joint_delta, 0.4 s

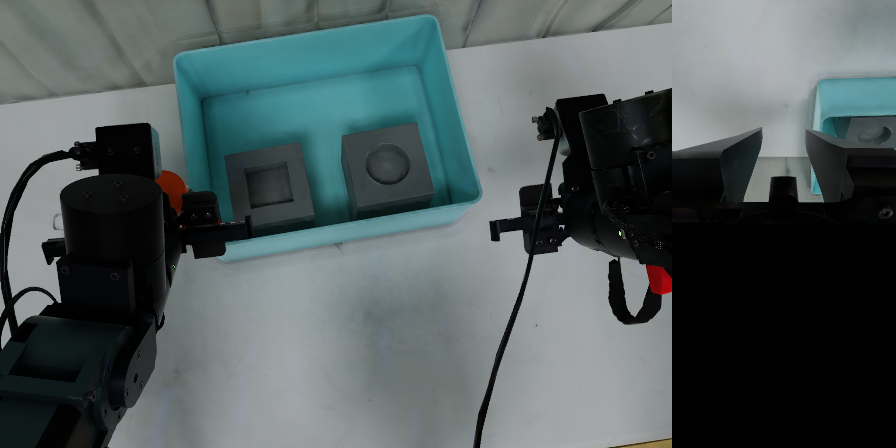R joints 7 105 79 -41 4 8, 424 -198 172, 35 -1 -94, -2 100 -1, 38. L joints -15 102 66 -10 -9 -9, 470 178 191, 69 -1 -72, 1 100 0, 46. Camera 264 38 760, 28 -3 -96, -11 -99 0

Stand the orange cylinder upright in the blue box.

L470613654449467464454
